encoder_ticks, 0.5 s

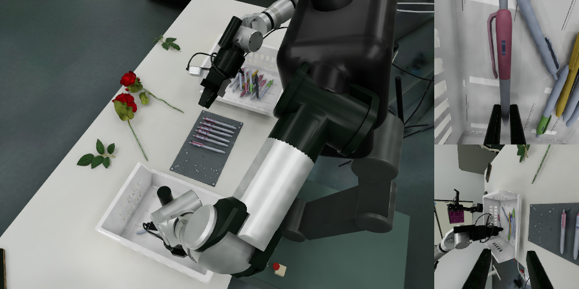R joints -38 -53 46 -117 -63 33 -30, 305 -2 234, 23 78 -58, -2 -59 -81, 46. L joints -31 70 -59 -89 61 44 48, 223 380 37, -1 -1 -100, 12 -99 1, 10. Camera 38 609 1007, 19 -52 -84, -94 -35 0
1616,1447,2576,720,1332,2425,1707,46,1692,2848,1374,1030,2742,2547,2596,10

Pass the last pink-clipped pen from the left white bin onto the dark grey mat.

1617,1447,2576,720,1333,2425,1707,46,1624,2723,1467,973,2989,2622,2712,0
